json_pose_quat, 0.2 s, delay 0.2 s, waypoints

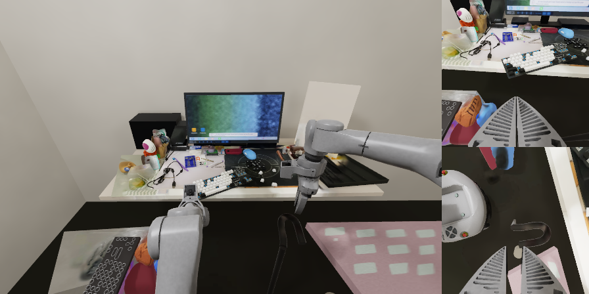R 545 -279 101, 0 0 -100, 96 -28 0, 30. L 522 126 109, 72 7 -69, 10 -99 0, 0. Base. Camera 46 25 668, 87 1 -50, 0 -100 -1
{"right": {"position": [0.545, -0.279, 0.101], "rotation": [0.001, 0.799, 0.601, -0.001], "gripper": 0.030}, "left": {"position": [0.522, 0.126, 0.109], "rotation": [0.019, -0.919, -0.047, -0.391], "gripper": 0.000}, "base": [0.000, 0.000, 0.000]}

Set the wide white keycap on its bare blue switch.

{"right": {"position": [0.545, -0.279, 0.100]}, "left": {"position": [0.521, 0.126, 0.108], "rotation": [0.019, -0.918, -0.048, -0.393]}, "base": [0.030, 0.003, 0.000]}
